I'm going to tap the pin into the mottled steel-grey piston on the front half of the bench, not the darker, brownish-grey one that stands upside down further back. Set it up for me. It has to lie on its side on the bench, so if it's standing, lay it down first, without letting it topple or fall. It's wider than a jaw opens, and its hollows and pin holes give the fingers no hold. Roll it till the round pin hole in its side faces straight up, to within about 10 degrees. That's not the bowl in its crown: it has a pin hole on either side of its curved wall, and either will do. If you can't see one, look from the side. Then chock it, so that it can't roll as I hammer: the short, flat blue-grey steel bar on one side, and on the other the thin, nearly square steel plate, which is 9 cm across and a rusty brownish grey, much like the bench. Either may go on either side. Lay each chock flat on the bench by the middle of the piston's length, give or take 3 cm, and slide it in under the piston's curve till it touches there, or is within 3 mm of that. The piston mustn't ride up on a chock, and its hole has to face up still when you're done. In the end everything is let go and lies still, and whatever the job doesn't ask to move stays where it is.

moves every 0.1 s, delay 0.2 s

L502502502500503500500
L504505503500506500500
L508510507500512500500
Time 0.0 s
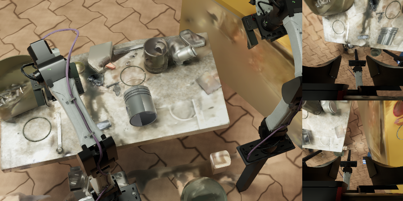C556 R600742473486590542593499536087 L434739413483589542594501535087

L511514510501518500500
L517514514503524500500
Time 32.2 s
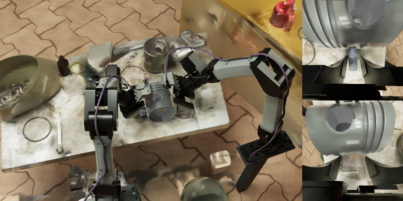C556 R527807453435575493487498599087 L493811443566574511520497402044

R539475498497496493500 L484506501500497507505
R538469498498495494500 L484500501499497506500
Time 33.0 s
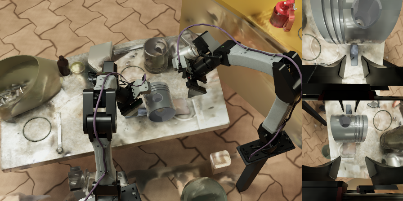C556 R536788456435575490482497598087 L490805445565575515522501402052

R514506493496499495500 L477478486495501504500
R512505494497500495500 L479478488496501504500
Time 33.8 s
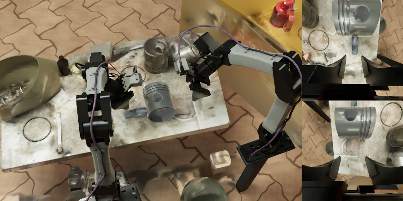C556 R540790453439578486480502598087 L482792443564575515522500403052

L490492492497501503500
L489492492497501503500
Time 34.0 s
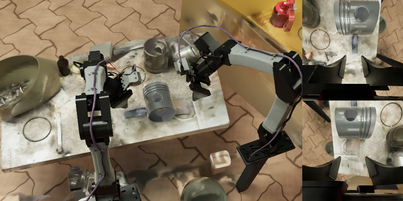C556 R540790453439578486480502598087 L481790443564575515522501403052

L490493492497501503500
L491495493497501503500
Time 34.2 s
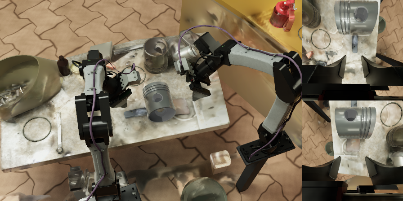C556 R540790453439578486480502598087 L480789443564575515522501402052

L493497493497501503500
L494499493497501503500
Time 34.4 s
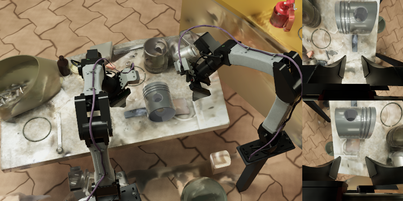C556 R540790453439578486480502598087 L480788443564575515522501402052

L494499494498500503500
L494499494498500503500
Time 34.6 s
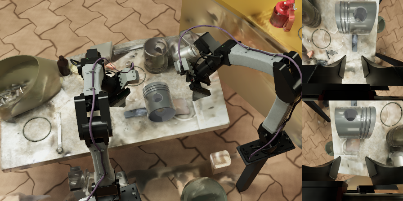C556 R540790453439578486480502598087 L480788443564575514522500402052

L494500494498500503500
L494501495498500502500
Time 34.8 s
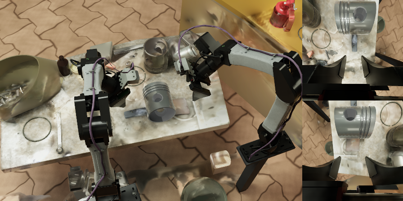C556 R540790453439578486480501598087 L480788443564576514522500402052

L496501497
L497500498
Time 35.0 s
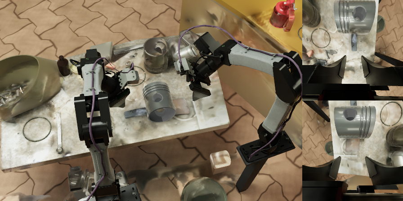C556 R540790454439578487480501598087 L479787442563576514522500402052

hold
hold
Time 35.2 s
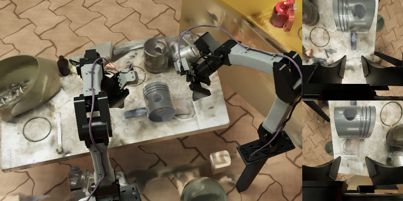C556 R540790453439578487480501598087 L478787441562577513522499402052

hold
hold
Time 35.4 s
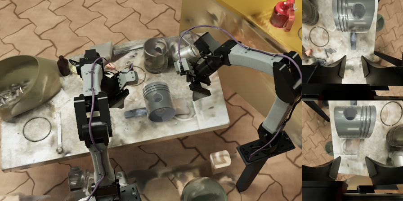C556 R540790453439578487480501598087 L478787441562577513521499402052

hold
hold
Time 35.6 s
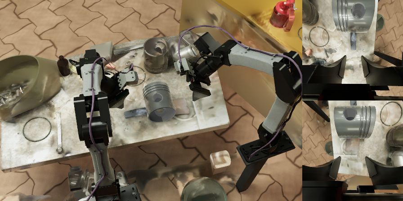C556 R540790454439578487480501598087 L478787441562577513521499402052

hold
hold
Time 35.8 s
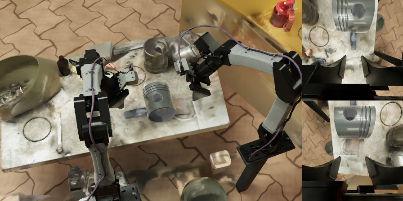C556 R540790454439578487480501598087 L478787441562577513521499402052

hold
hold
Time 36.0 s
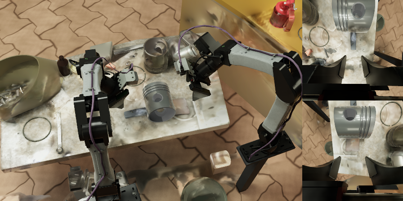C556 R540790454439578487480501598087 L478787441562577513521499402052

hold
hold
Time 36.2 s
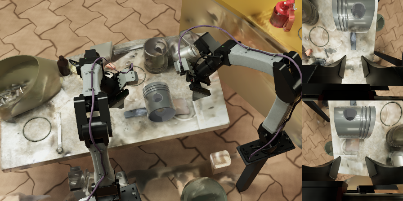C556 R540790454439578487480501598087 L478787441562577513522499402052

hold
hold
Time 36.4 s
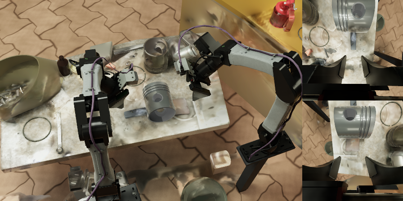C556 R540790454439578487480501598087 L478787441562577513522499402052

done
